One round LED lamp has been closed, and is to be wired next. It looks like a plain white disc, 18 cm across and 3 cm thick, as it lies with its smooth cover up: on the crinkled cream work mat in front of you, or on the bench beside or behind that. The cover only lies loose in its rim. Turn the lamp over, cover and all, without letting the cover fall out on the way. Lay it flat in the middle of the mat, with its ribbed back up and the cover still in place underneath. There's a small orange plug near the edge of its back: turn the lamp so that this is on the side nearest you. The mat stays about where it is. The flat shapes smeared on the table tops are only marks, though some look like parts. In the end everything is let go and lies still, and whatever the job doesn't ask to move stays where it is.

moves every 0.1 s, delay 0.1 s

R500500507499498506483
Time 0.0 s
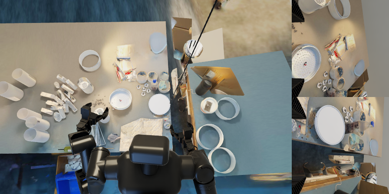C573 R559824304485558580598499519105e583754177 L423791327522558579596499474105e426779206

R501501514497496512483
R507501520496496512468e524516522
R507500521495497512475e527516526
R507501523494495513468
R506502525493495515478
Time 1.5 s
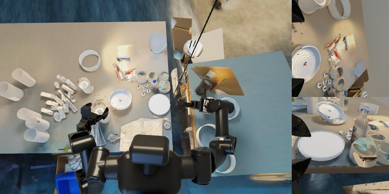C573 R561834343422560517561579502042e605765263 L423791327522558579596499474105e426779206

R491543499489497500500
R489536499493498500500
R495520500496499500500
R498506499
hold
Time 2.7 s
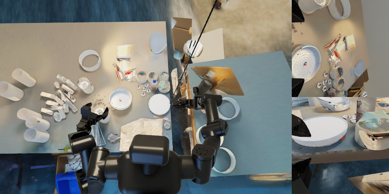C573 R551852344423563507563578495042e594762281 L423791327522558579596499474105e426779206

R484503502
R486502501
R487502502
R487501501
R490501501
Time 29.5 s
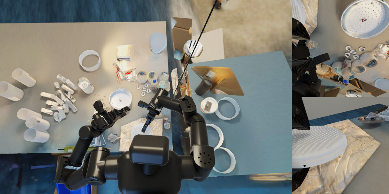C573 R496848291464565433531576557071e563750300 L468798317551575543557433548043e398766217

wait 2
R500502499
R500504499
R500505499
R500504499
R500504500
R499504500
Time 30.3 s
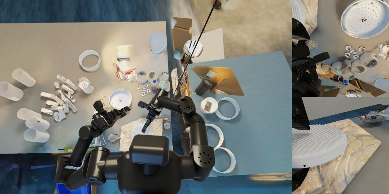C573 R497850291464565433531576557071e562751300 L468798317551575543557433548043e398766217

R499504500
R500504500
R500505500
R500505500
R500506500e499508495
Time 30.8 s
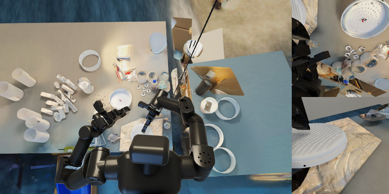C573 R496851291463564433531577556071e561752299 L468798317551575543557433548043e398766217

R500500500
R500500500
hold
hold
R504500505
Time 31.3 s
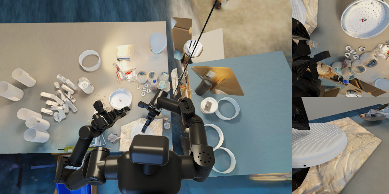C573 R496851291464565433531576557071e561752299 L468798317551575543557433548043e398766217

R507499511501499499500
R508500515502500498500
R507501516503500498500
R508500515503500499500
R508500515503500499500
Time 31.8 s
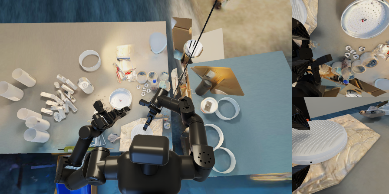C573 R500851297465567434532574559071e561751300 L468798317551575543557433548043e398766217

R508497515503500498500
R508495515504500498500
R508482513505500498500
R506470511504500498500
R502460510504500499500
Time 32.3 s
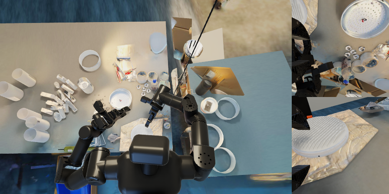C573 R504845303468572439535569563071e565746302 L468798317551575543557433548043e398766217

R501457508504500499500e521483505
R501472505e512492502
R497490503
hold
hold
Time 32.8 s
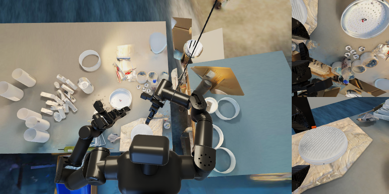C573 R504834305468574441536567565071e571741304 L468798317551575543557433548043e398766217

hold
hold
hold
hold
hold
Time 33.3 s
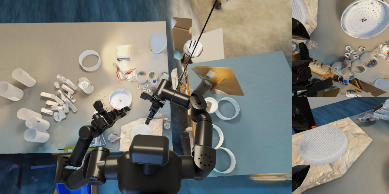C573 R504834305468575441536567565071e571741304 L468798317551575543557433548043e398766217

hold
hold
hold
hold
hold
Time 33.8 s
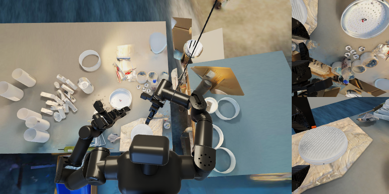C573 R504834305468575441536567565071e571741304 L468798317551575543557433548043e398766217

done
